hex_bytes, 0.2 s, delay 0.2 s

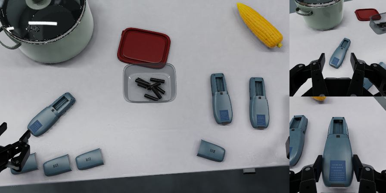R 422 839 169, 4 58 81, 100 4 -8, 52. L -310 736 150, 25 62 75, 95 0 -31, 59. Camera 877, -1 95 31, 100 1 0

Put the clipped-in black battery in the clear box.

7B080D8297E68067E0DC9800800800800800800515
